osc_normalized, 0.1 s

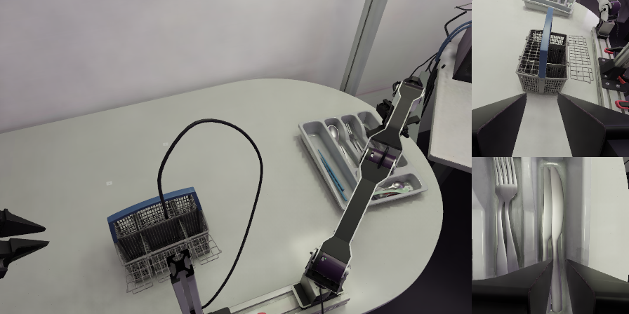R 351 -743 63, 14 -20 -97, -9 -98 19, 15. L 234 251 248, 14 -71 -69, -98 -20 1, 39. Camera -213 -5 867, 62 -23 -75, -34 -94 0

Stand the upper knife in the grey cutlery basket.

[-0.003, 0.000, -0.019, 0.009, -0.008, -0.002, 0.68, 0.000, 0.000, 0.000, 0.000, 0.000, 0.000, 0.09]
